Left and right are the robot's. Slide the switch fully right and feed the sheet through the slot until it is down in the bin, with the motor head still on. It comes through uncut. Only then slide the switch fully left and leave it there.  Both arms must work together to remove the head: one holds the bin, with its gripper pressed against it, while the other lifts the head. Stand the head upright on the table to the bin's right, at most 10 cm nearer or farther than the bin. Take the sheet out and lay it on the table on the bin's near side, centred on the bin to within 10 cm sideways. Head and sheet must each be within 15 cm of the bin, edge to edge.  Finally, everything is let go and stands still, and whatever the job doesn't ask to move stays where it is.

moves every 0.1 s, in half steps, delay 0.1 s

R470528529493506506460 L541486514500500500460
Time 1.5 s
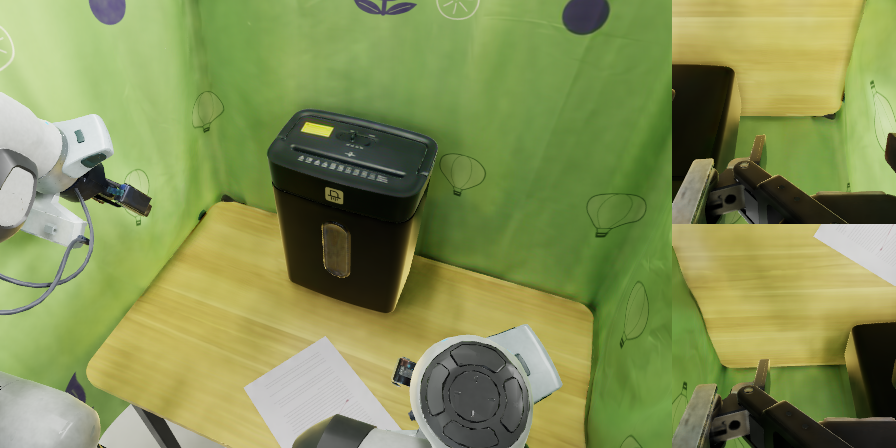C546 R537658326518589543408499540088e501644190 L409656409518588544407501537088e368614266

R442556555488514509460 L580470528500500500460
R416580580481520515460 L618456541500500500460
R403594596477522516475 L642444551498500499460
R397598604474522519490 L650442559498502499460
R393596605473522522500 L651440563495502497460
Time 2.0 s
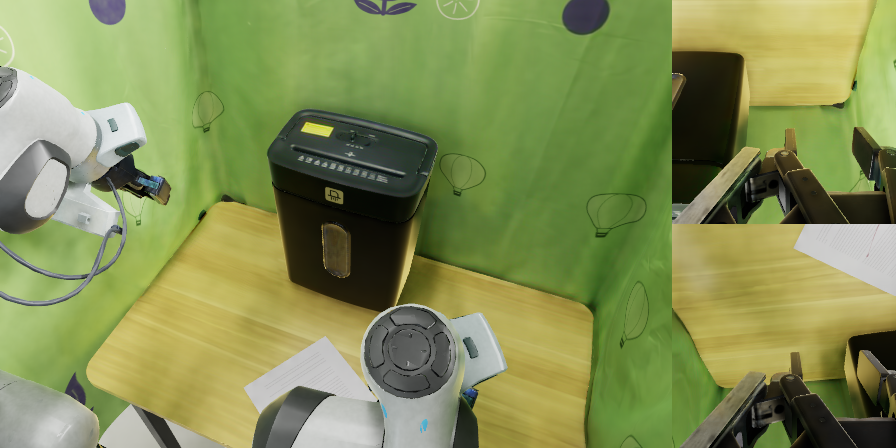C546 R525671336517592534413498550045e499632197 L425650414516587546407498536037e371608273

R390590606473522524500 L651442563495502497463
R390588608473524524500 L649442562495500495478
R391586610473524524500 L651440561497500495492
R393588611474524526500 L650440559
R391588612474524526500 L649444562
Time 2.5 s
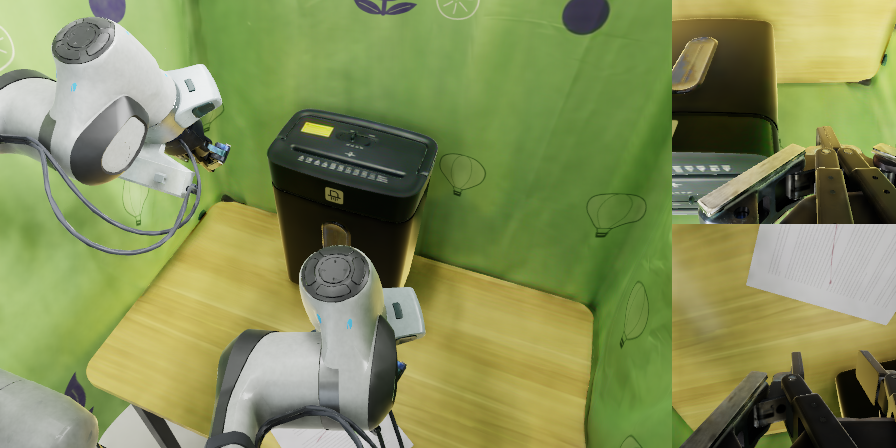C546 R507689353512597519421498561045e499607222 L451641423516588545407499537000e380596290

R389588612474526528500 L646450565495502497500
R385590611474526528500 L641460570
R385590611474526528500 L635468578495500503500
R387588613476524525500 L628478586493500506500
R392584607476524525500 L627484590491500506500
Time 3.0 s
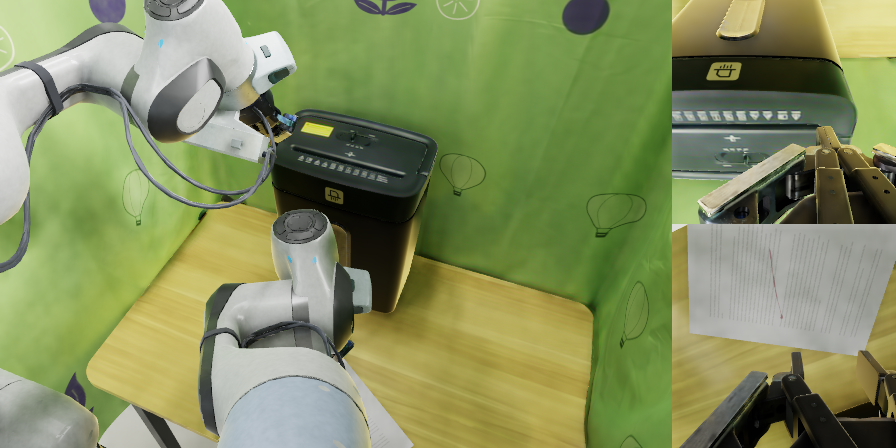C546 R490707370505600504431500572045e506594258 L477636432519588543408501539000e390590310

R412558588482518525500 L589486571493500506500
R405556587482520532500 L590488573493500506500
R429540567486514526500 L556486554497498505500
R418556574484518525500 L571484558497498505500
R437544552486512518500 L551482542
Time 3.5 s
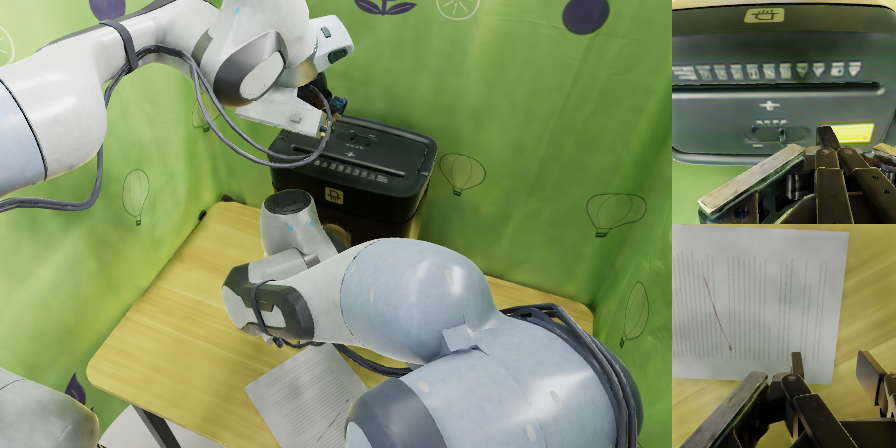C546 R477717383493600496439499579045e529595292 L494637443518590539408501540000e399590330

R453530535490508511500 L535482532
R474514517495504503500 L516484521
R490500511 L504486514
R498492507 L498484507
R500492506500504494500 L497484505
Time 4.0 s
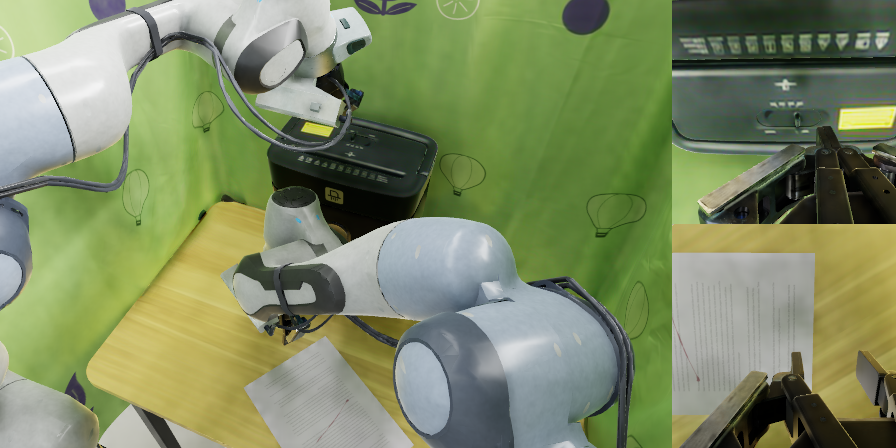C546 R471722387487599492441499581045e537601304 L498636446518591538408501540000e402591337

R501494504 L499488504
R503496503 L501494504
R505500503 L501500504
R506500500 L501504504
R504500499 L501504502
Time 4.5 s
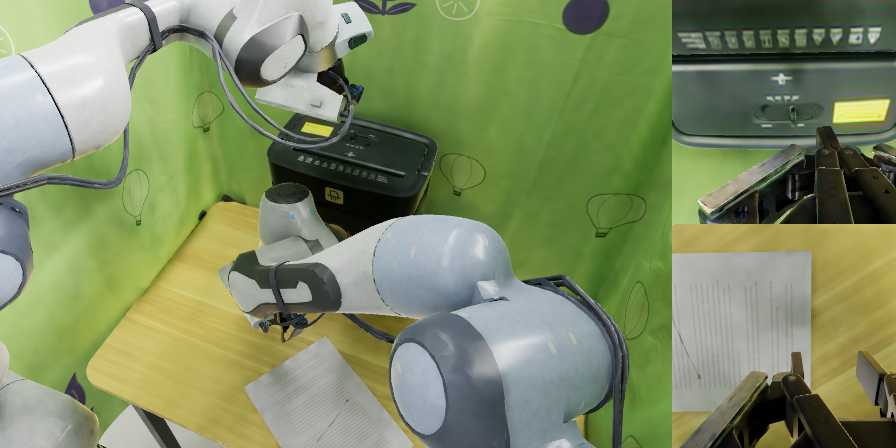C546 R471721388489599492442500581045e536601304 L498634447516591539408500539000e402591337

hold
hold
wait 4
R503530495503498497500 L504514514494500502500
R502560493506498492500 L508528529489500505500
R502568493506500492500 L511532534489500505500
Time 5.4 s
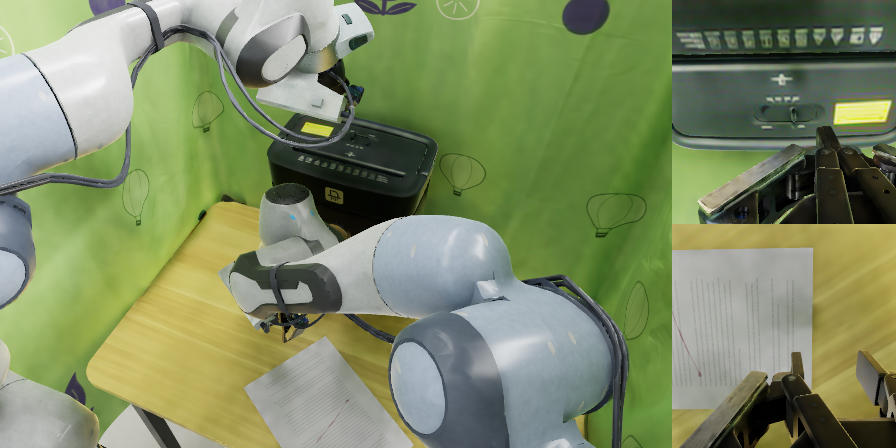C546 R472723388492599493441501581045e535601305 L498636447515591537408499539000e403592340

R495586491507500494500 L518540545487502506500
R492596492507500494500 L524544550483502505500
R490588494506500498500 L523538541485502504500
R486590493504500499500 L525536541485504504500
R486584495502500501500 L526532536486504504500
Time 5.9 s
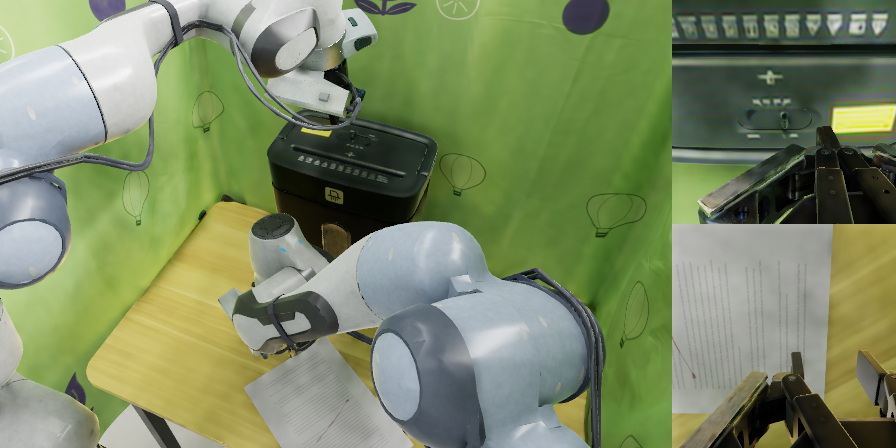C546 R474736386500600498441501581045e532603309 L499643455512595529407500537000e407596350

R486576495502500501500 L527530530489504505500
R486562495502500501500 L525522522493506504500
R486554495 L524522512495506503500
R486548495 L519522503497506503500
R487538497 L514516498499506502500
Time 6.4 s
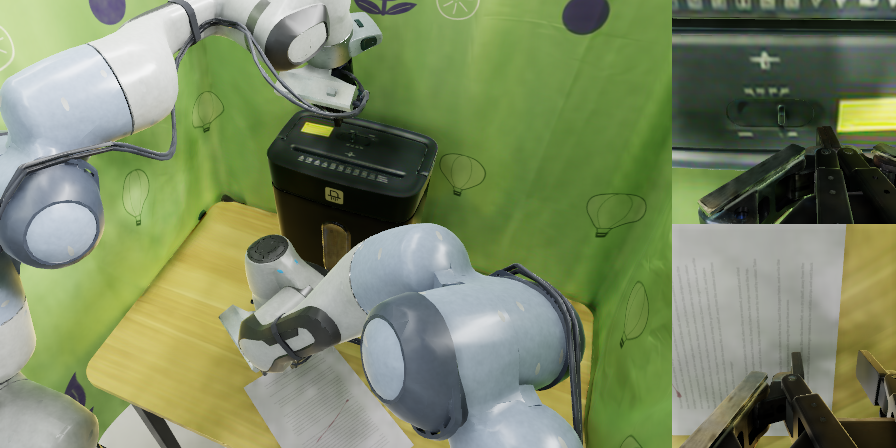C546 R474745386503600501441501581045e531607313 L501648460510597524407500537000e411601358

R487538497498500507500 L511516495499506502500
R487538497498500507500 L511516495501506502500
R485538498498500507500 L511518495501506502500
R485536498498500507500 L511524493501506502500
R483530498498500507500 L511526493501506502500
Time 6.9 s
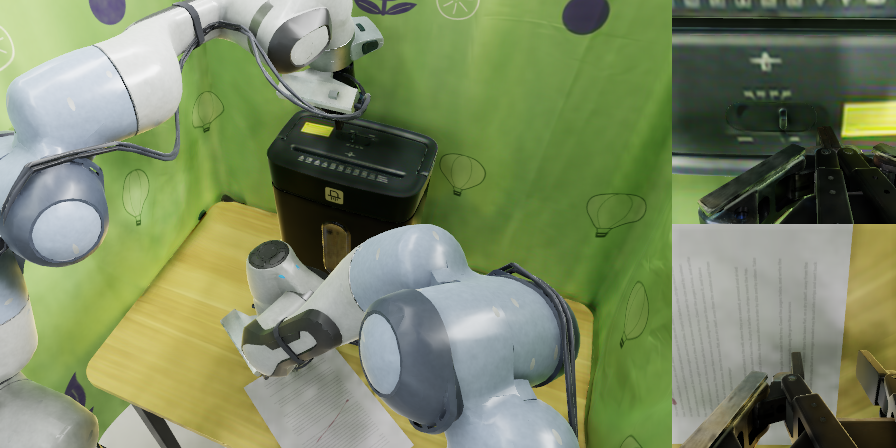C546 R474747386503600500441501581045e531608315 L501650460510597523407500537000e411602359

R483526498500500506500 L511530493502506501500
R484522500 L509524494502506501500
R484522500 L509520494502506499500
R485522498 L509514495504506499500
R487520499 L507510496504506499500
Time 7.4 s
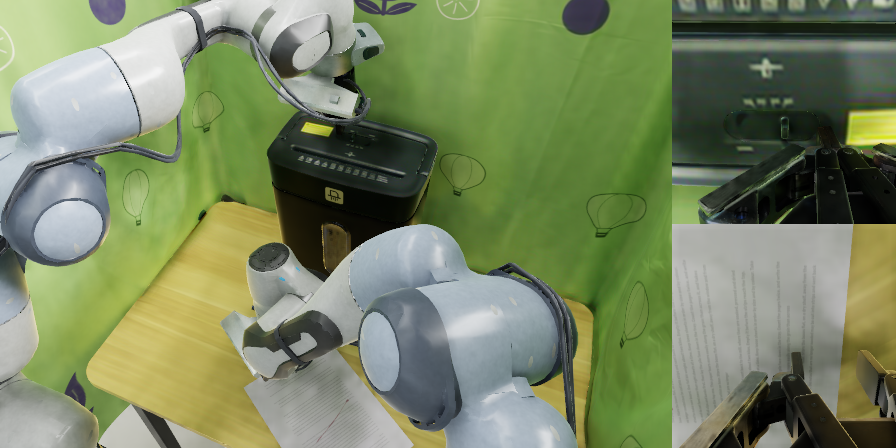C546 R473749386502600501441500581045e531609316 L501653460509597523407500537000e411602360

R491516498 L507510494
R496508501 L505510495
R499500502 L504510493
R499496504 L500504494
R501494504 L496502493
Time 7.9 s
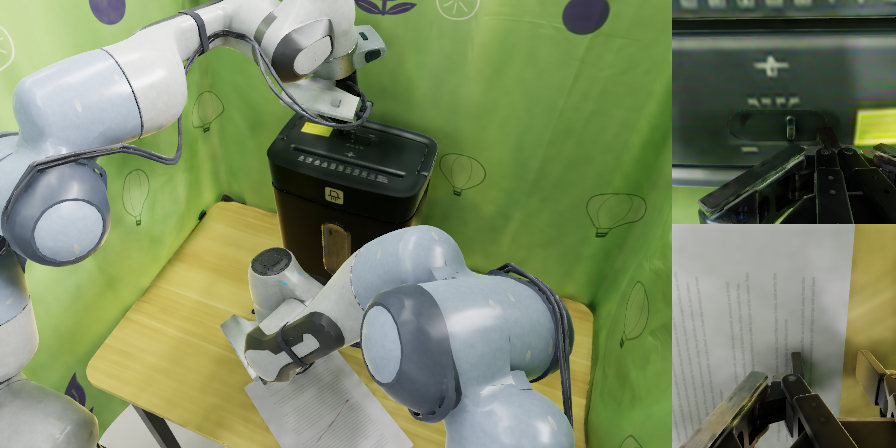C546 R472751385499600500442500581045e531610318 L503654460511597524408501539000e411602359

R501496502 L496502493
R501496498 L496502493
R501498498 L496502493
R501498498 L496502493
R503498497 L497502495
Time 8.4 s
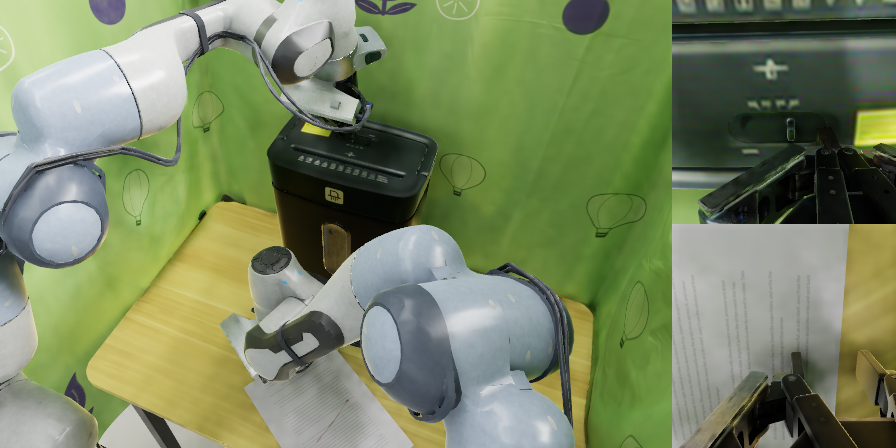C546 R472751386499600500442499581045e531610318 L502654460510596525408499540000e411601359

R503498497 L499502496
R503498497 L501502498
R503498497
R503498497
R503498497
R503498497
R503498497
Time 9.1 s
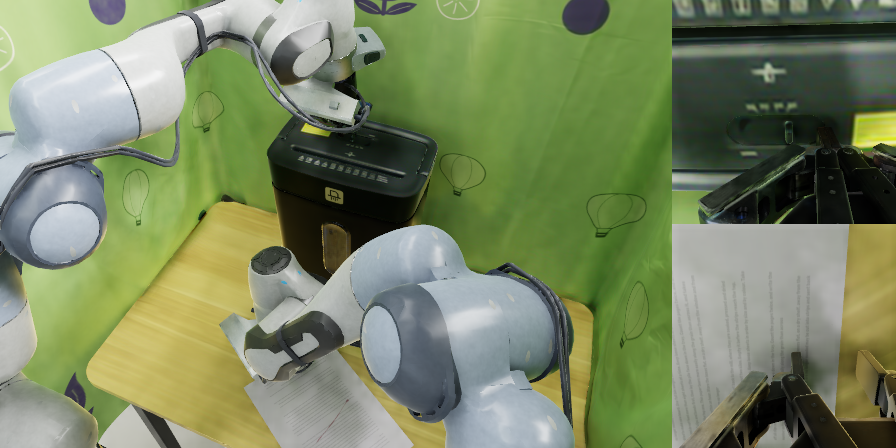C546 R472751386499600500442500581045e531610318 L502654460510596525408500540000e411601358

R503498497
R501498498
R501496498
hold
R501496498500498500460 L509502495
R501496498500498500460 L518502491
R501496498500498500460 L526502487
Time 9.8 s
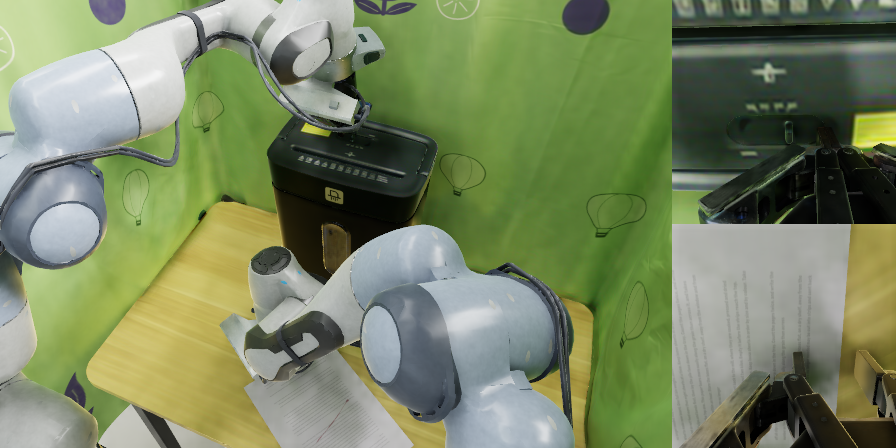C546 R472751386500600500442500581026e531610318 L502654460510596524408500540000e411601358

R501496498500498500474 L531502485
R501498498500498500490 L536502486
R501498498500500500492 L537502490
R500500500500500500492 L537502492
R500500500498500501492 L540502494
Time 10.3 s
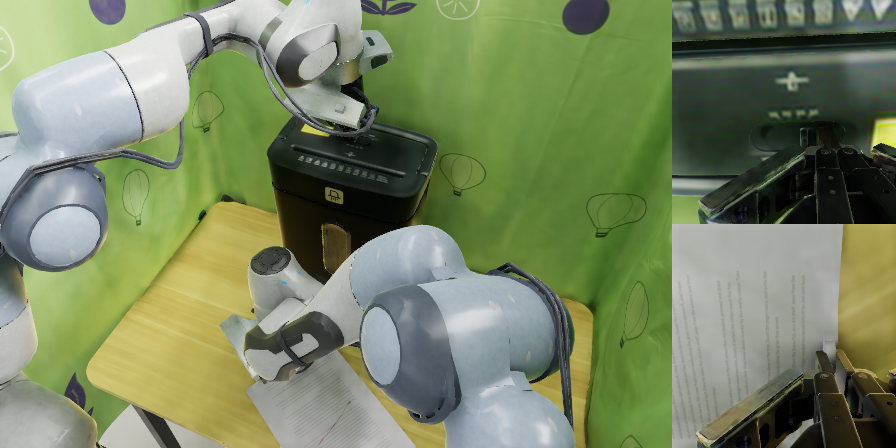C546 R472751385500600500441500581009e531610317 L506654456511597524409500542000e412601357

L543502497500494500500
L545502498500494500500
L538502504500494500500
L537502507
L536500511
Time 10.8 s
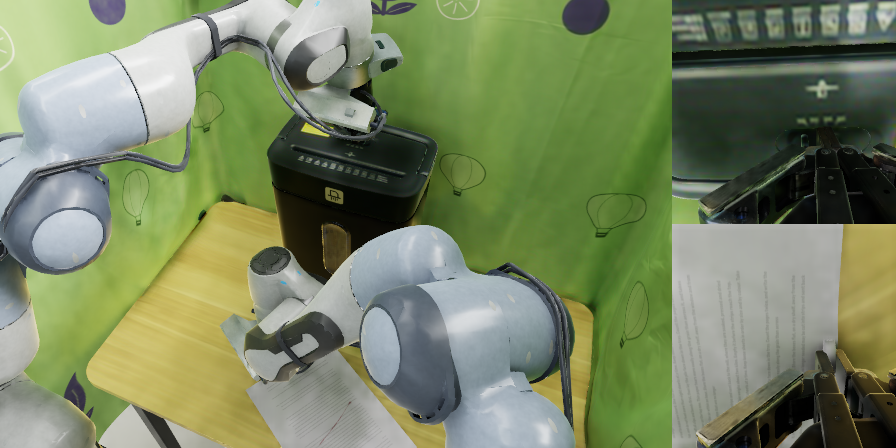C546 R473751385500600500441500581009e531610317 L510654453511597523409500542000e414602357

L536500511502494499500
L538498511502494501500
L538498511502494501500
L540498510502494501500
L540498510
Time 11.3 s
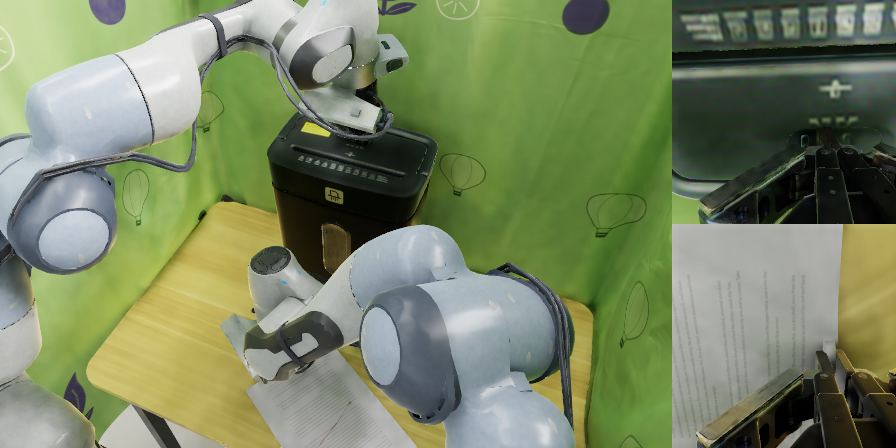C546 R473751385500600500441500581009e531610317 L511654452510597522409500541000e415602358

L540498510
L540498510503496497500
L540498510503496497500
L540498510503496497500
L540498510503496497500
L540498510503496497500
L540498510503496497500
L540498510503496497500
L540498510503496497500
L540498510503496497500
L540498510503496497500
L540498510503496497500
L540498510503496497500
L540498510503496497500
L540498510503496497500
L540498510503496497500
L540498510503496497500
L540498510503496497500
L540498510503496497500
L540498510503496497500
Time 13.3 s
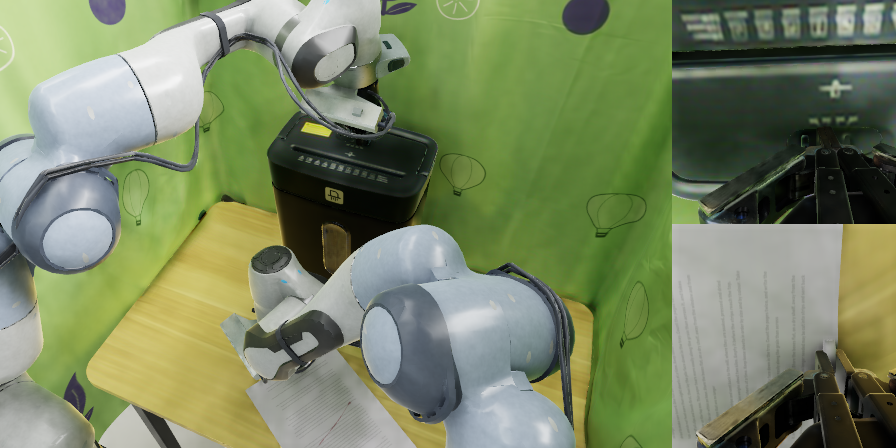C546 R472751385500600499441500581009e532610317 L511654452509597522409499541000e415603359

R505470497502500499492 L532496510503496497500
R512442491504502501492 L522494513503496497500
R523416486506504498492 L514492513503496497500
R531420484507504496492 L514492513503496497500
R543410474508504492492 L506488513503496497500
R545406467508504490492 L497482513503496497500
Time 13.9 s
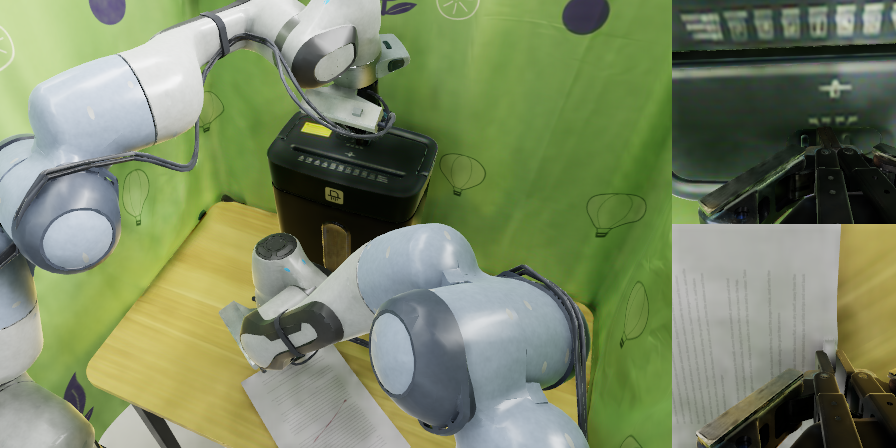C546 R472741386495600500443497582009e532605311 L511654452509597522409499541000e415603359

R548398464510504489492 L489478513503496497500
R546416469510504489492 L487478514503496497500
R549416468510504489492 L481466513503496497500
R551414466510506489492 L476454511
R553406467510506489492 L471446508
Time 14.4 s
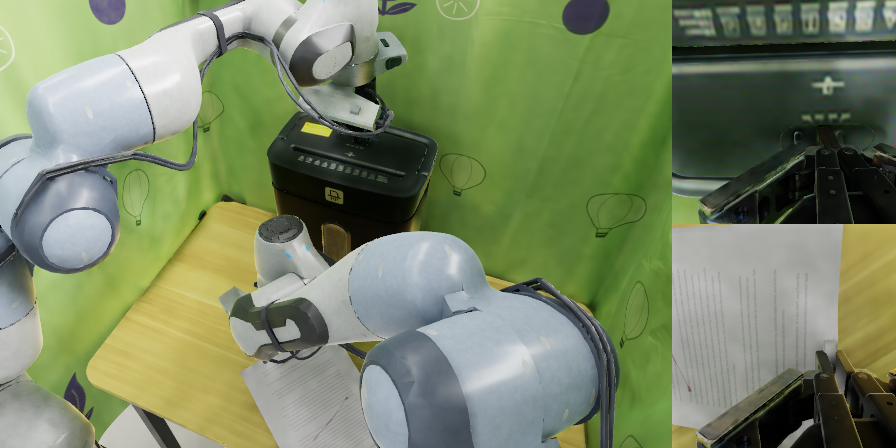C546 R474726383493600501445495583009e528597296 L509652454509597522408499540000e415602358

R553422474511506487492 L475450507
R555418475512506484492 L471452508
R553414474513508486492 L469454508501500498500
R553406474511508487492 L468454511501502498500
R553420480511506487492 L472460510
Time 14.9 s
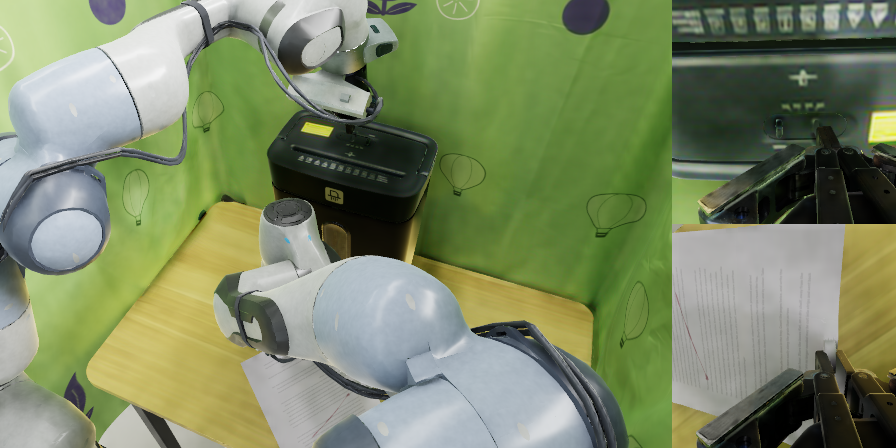C546 R477712379494600503446494584009e519591279 L505646454510597523408500540000e413601357

R555414481513508486492 L466466511504502499500
R551408482514508490492 L462472512504504499500
R551398482513510493492 L456476514506504498500
R543414484513508493492 L461480510505504497500
R542408487513508493492 L460482513505504497500
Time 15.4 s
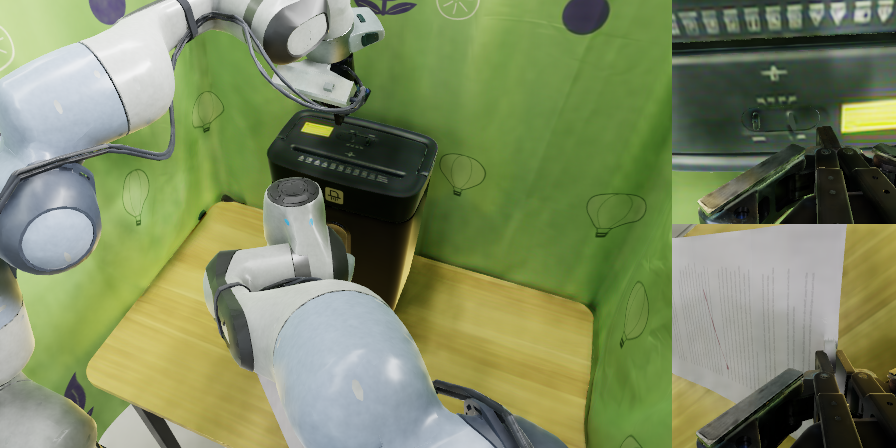C546 R483698378497600506449493585009e511591265 L499643456511597523409500542000e410599355

R539402490513510494492 L460482513507504496500
R539392492514510496492 L457482516507506496500
R533408493512508497492 L464482514507504496500
R534404495512508497492 L464482514507504496500
R532402498512510497492 L462482514509504495500
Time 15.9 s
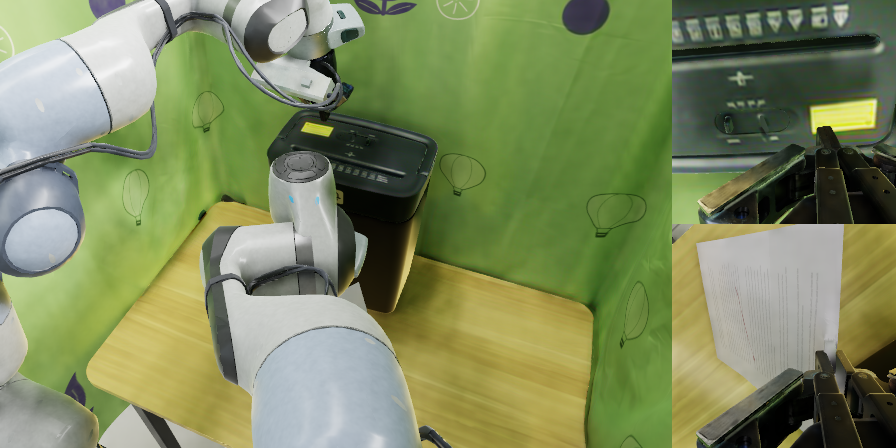C546 R488685378498599510451490587009e507592256 L493643458513596524411500545000e407597352

R535392501512512499492 L460482515509506495500
R531408498512510499492 L466482513510504497500
R533406500512510499492 L465482509510504497500
R533404501512510499492 L469482506509506495500
R538394504513512501492 L467482507509506495500
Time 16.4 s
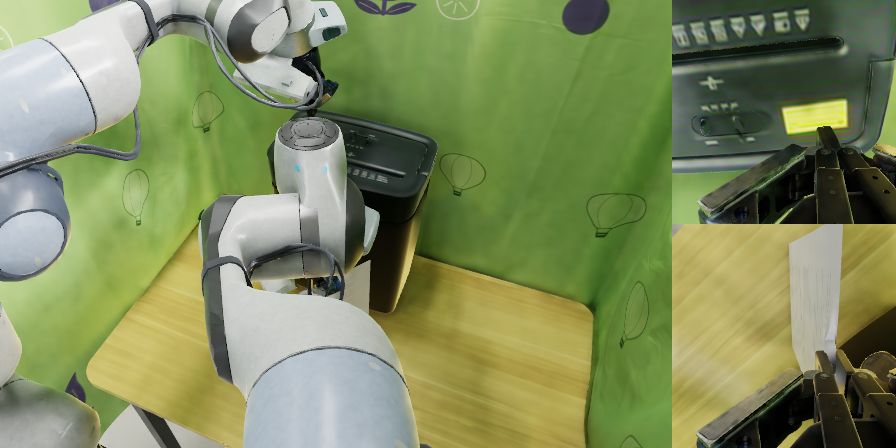C546 R492671380499599514455487588009e506592252 L487642460515596526412501548000e404595348

R534408503510510499492 L470484506509504495500
R538406504512512499492 L472484503509504495500
R541402506512512499492 L475484498511506495500
R545394507512514499492 L472484497511506495500
R542408503512512497492 L476484496511506495500
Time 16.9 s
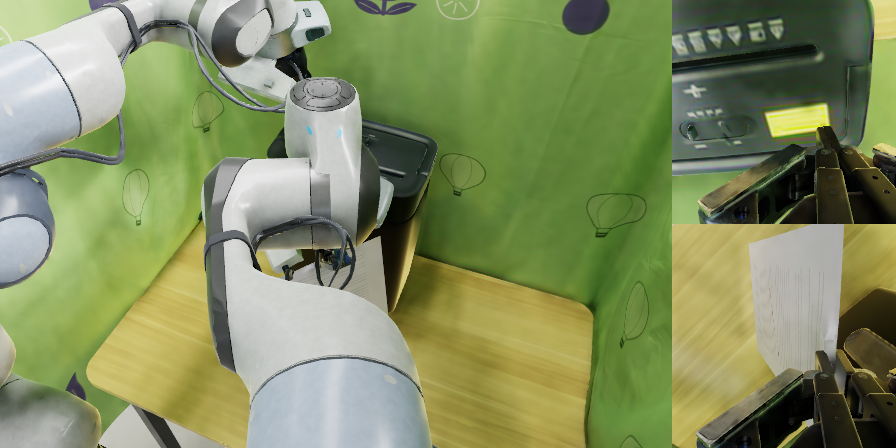C546 R495656382498598518458482589009e506592250 L482642460518594528414501551000e401593344

R542406503512512497492 L477484492511506495500
R544404503511514495492 L480486487513506494500
R549394504511514495492 L481486482513506494500
R546408500511514495492 L484486486511504495500
R548406502511516495492 L486486479513504494500
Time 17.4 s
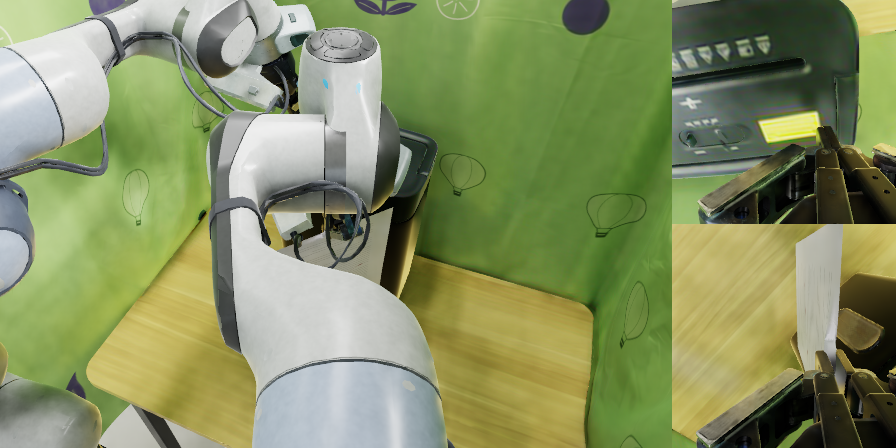C546 R499642385497597523462478590009e506592251 L479642458522593530416502554000e399591337

R549404504511516493492 L488486476514506492500
R553396505511518493492 L489488474514506492500
R547412504509516494492 L489488476513506494500
R545408507509518495492 L489488474513506494500
R546406510509518495492 L493486473515506494500
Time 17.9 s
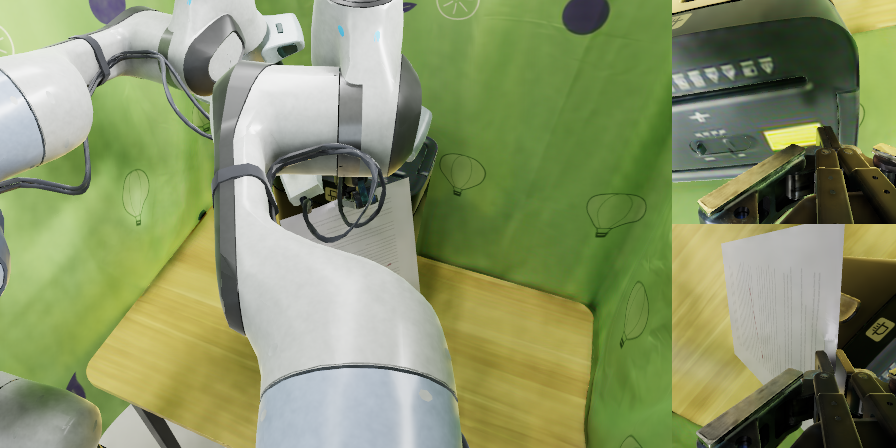C546 R503628387498596527464474590009e506592252 L477642454527590534418503557000e396589329

R549398514510520497492 L492488471516506492500
R545416513508518498492 L493488475515506494500
R546414517508516498492 L494488470515506494500
R546410519508518498492 L496486468515506494500
R549400520508518500492 L499484465514508492500
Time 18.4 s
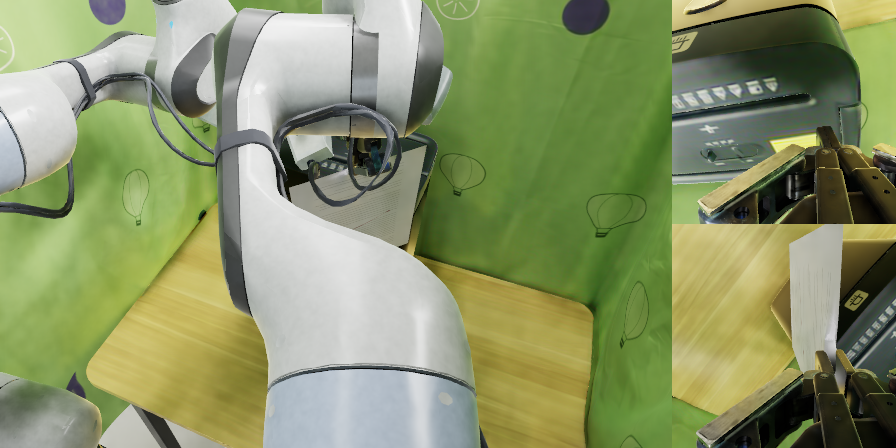C546 R508614389500595532468470590009e508591255 L475643449532587538420503559000e394589321

R542414518506518500492 L501484471513506494500
R544410517506518500492 L500484469515506494500
R544408519508518500492 L501484467514508492500
R547398521510518499492 L503484464516510492500
R540416518508516498492 L502484468513508494500
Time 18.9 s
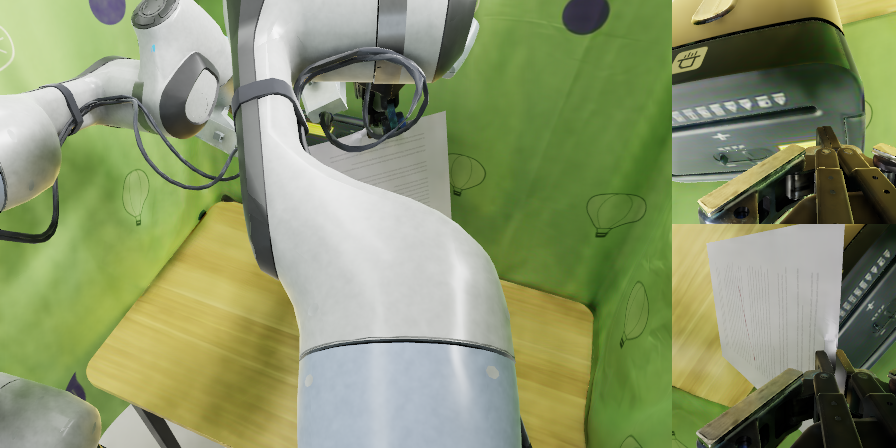C546 R513599391501593536473466590009e512590261 L474643444537583542422504562000e391589314

R537414521510520499492 L501484465515508494500
R532410529510522499492 L504484462516508492500
R531410529512522499492 L504484462516508492500
R523406541517526502492 L502486454518510489500
R520404553519530503492 L498484447520512489500
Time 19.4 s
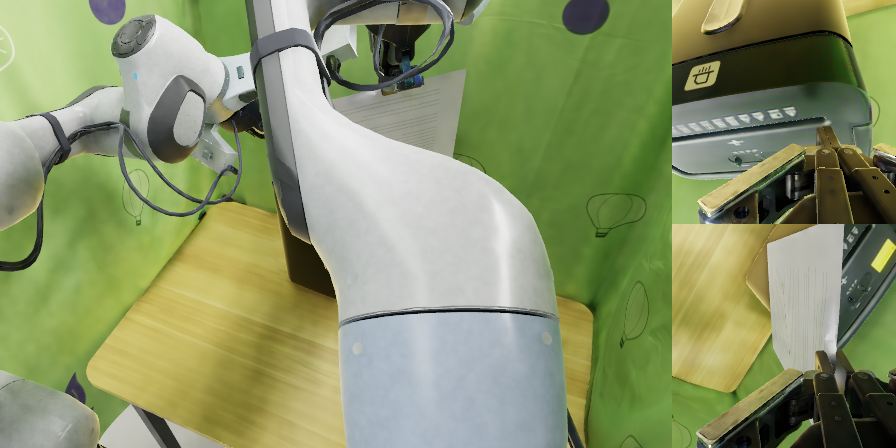C546 R516585395504591541479461589009e517590269 L473644439542579545424504565000e387590307

R515428541517526502492 L501482456516510492500
R501438551520528505492 L500482452516510492500
R496444561524532506492 L501482448518510491500
R479454576530538504492 L502482446522512488500
R463462586536540505492 L499484442522514488500
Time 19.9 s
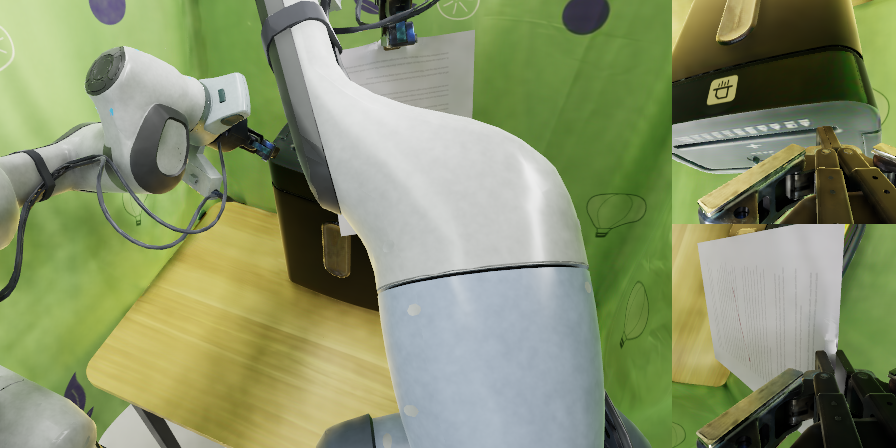C546 R516576405509586550493451587009e522590277 L471645432550572549428503569000e381592300

R465474571530532504492 L501482450518512491500
R461480570530532504492 L499480451518510491500
R460482575532536504492 L502476452518510489500
R464484567530532502492 L505476457516510492500
R454488574532532504492 L508476467513508494500
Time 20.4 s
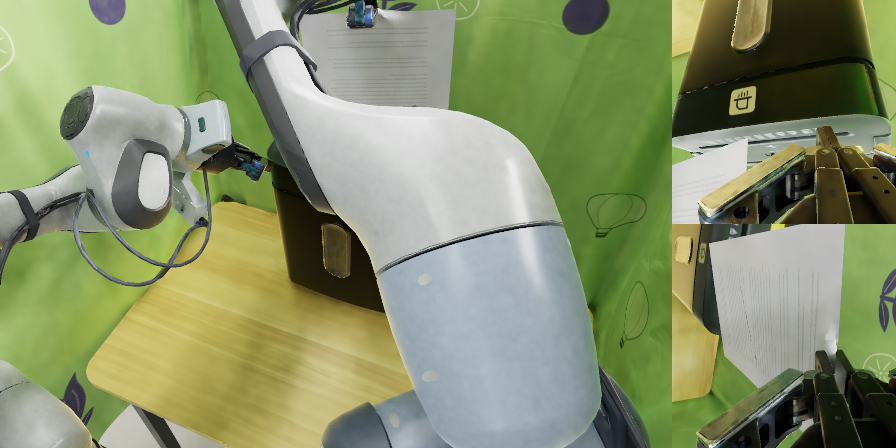C546 R509574417518577561510437577009e523592283 L469647424556565551431502572000e373595295

R453486579534532503492 L509472479511506495500
R457484571530528504492 L511470489510506497500
R457490563526522505492 L542474503508506498500
R463492555524520506492 L572480514508504498500
R475488540520516505492 L573480516508504498500
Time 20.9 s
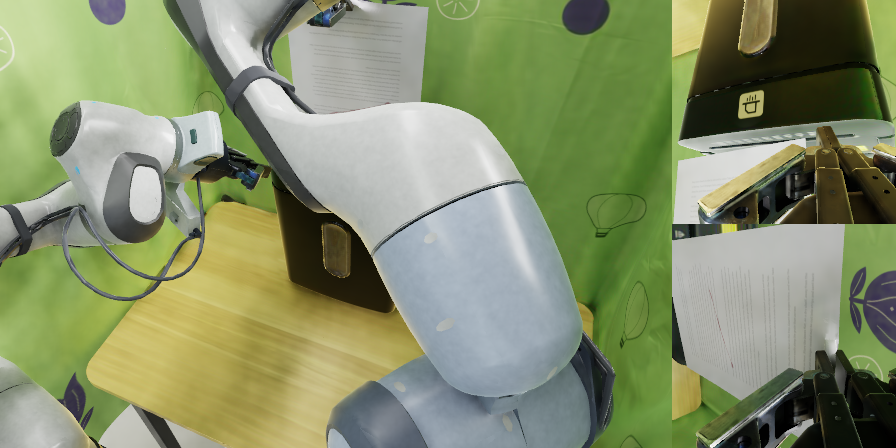C546 R502575428528569567521428566009e524594290 L470647422557563552432501573000e371595294

R482494525518510504492 L592486527506504498500
R488498516515506502492 L609486537
R494494508512506499492 L599480536
R498494501510506499492 L610482539
R499490496510506497492 L612484541
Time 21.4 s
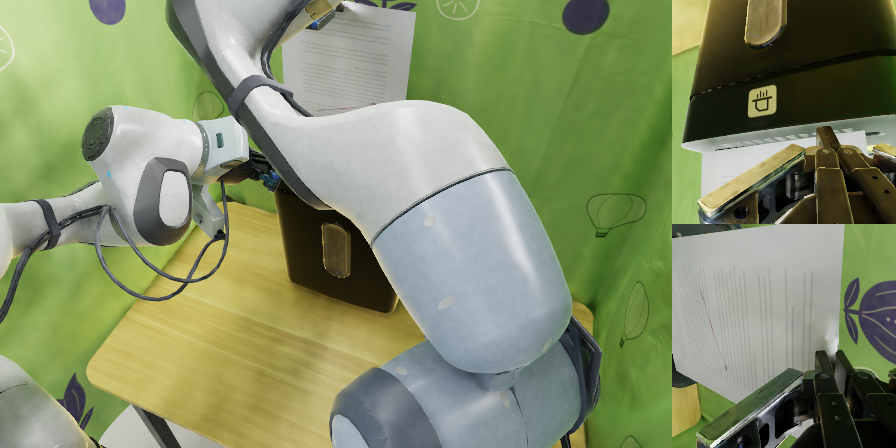C546 R500578432527568568524426563009e524595293 L479649425557563552433500574000e376592301

R498486494510506499492 L600480535
R498486492510508499492 L600482533
R498486492510508497492 L592480534
R501488489508506498492 L587480533
R504490491505506497492 L577478531
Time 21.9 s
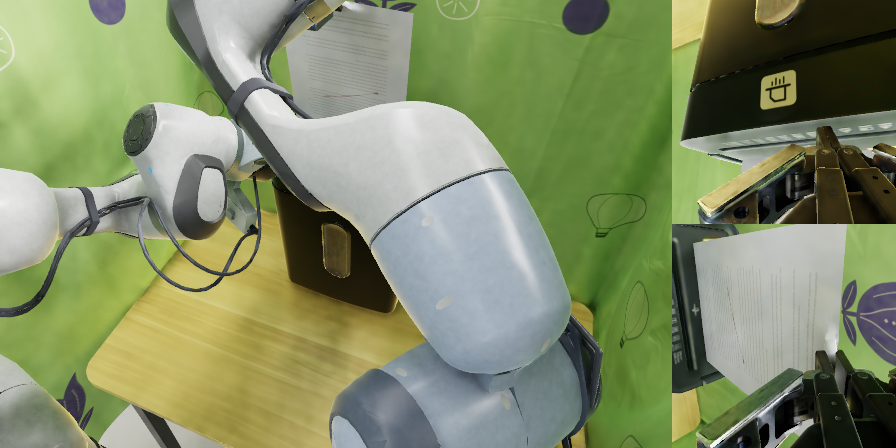C546 R500577433528566570525425561009e524595292 L491651429558563552433501574000e383590310

R504494493 L565476534
R503498495 L555476535
L551474536
R499502504 L545474529
R497502505 L545474529
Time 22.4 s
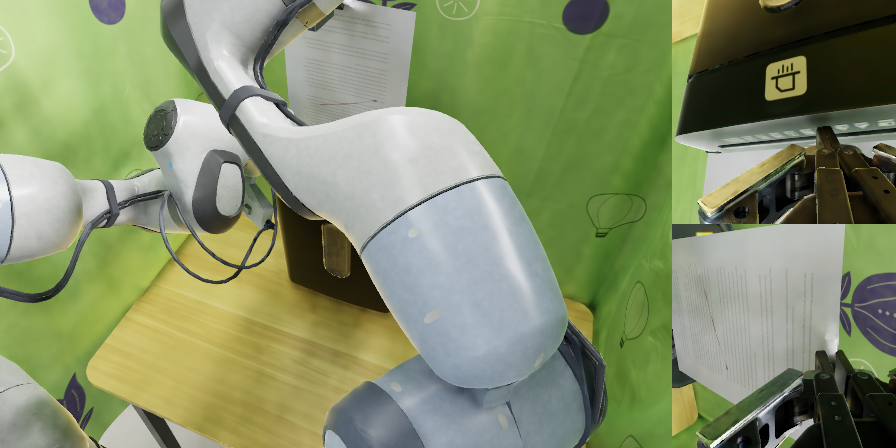C546 R501576431531564570525423559009e523594290 L495651432558563552433502574000e387589314

R497500505 L547474529
R497500505 L548476531
R495500505 L548476531
R495500505 L544476526
R497500505 L541476522
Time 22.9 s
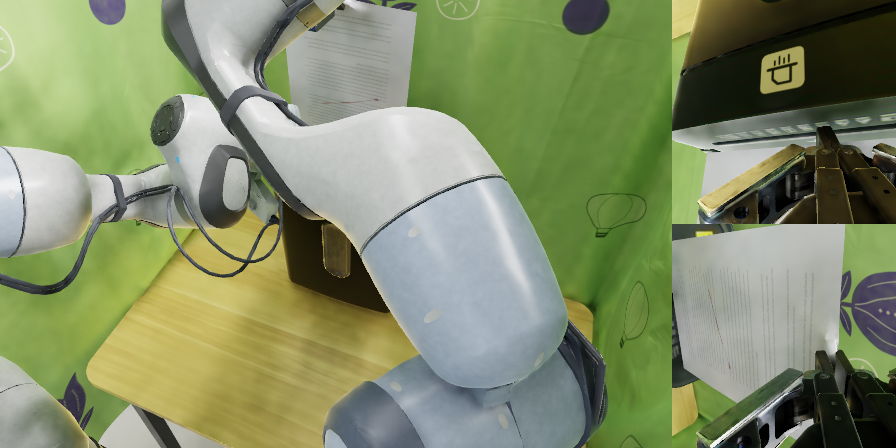C546 R501576431531564570525423559009e523594290 L497651434558563552433502574000e389589316

R497500505 L538476519
R497500505 L537474515
R497500505 L535474515
R497500505 L535474515
R497500505 L533478514
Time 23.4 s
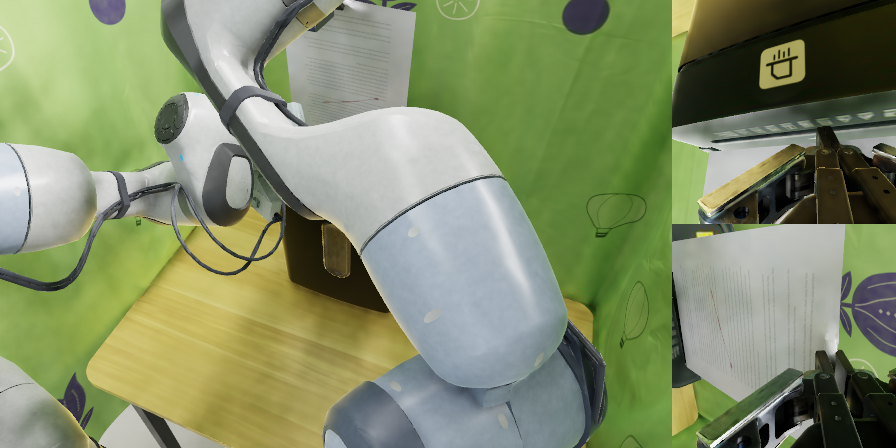C546 R500576431531564570525423559009e523594290 L499650435558562552433501574000e390589318

R499498504 L524486512
L512494507
L503500503
hold
L495500495
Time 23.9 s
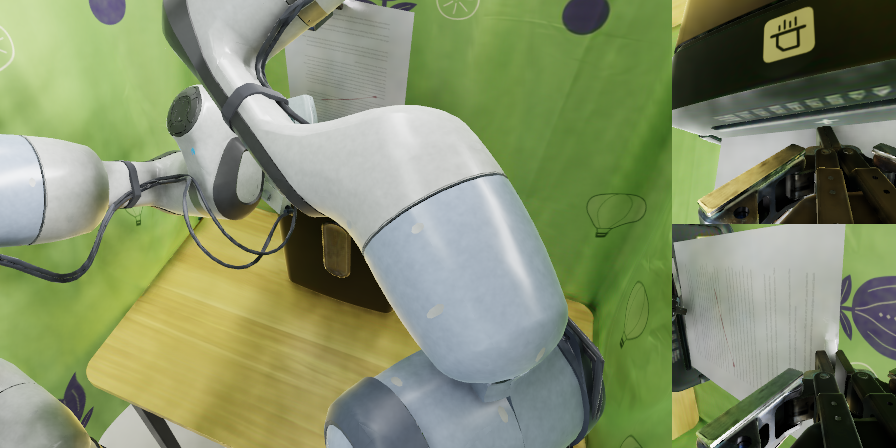C546 R500576432529565570526424559009e523594291 L502649437559561553433500574000e392589320

L495498495
L495498495
L495498495
L495498495
L495498495
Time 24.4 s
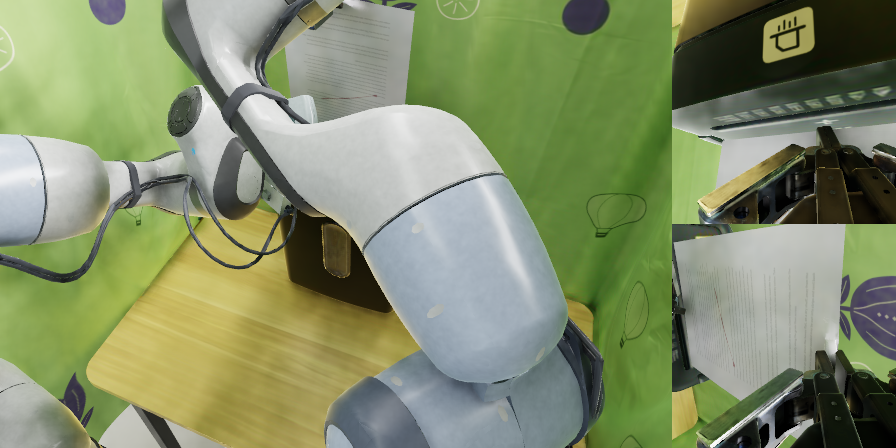C546 R500576432530564571526423559009e523594291 L502649437559561553433500575000e392589320

L495498495
L495498495
L495498495
L495500495
L495502495
